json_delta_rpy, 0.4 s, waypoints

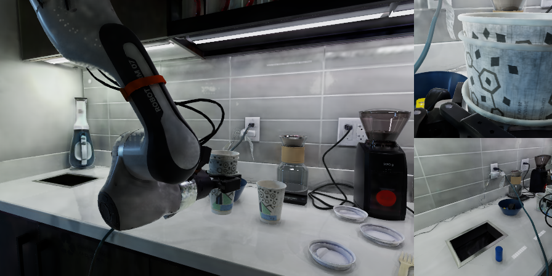R 615 83 153, 95 32 -3, 32 -95 -1, 84. Camera 250 -406 317, 52 85 -9, 85 -52 0

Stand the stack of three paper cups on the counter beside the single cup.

{"arm": {"position": {"x": 7.2, "y": -1.8, "z": -4.5}, "rotation": {"roll": -0.5, "pitch": 0.0, "yaw": -0.1}}}
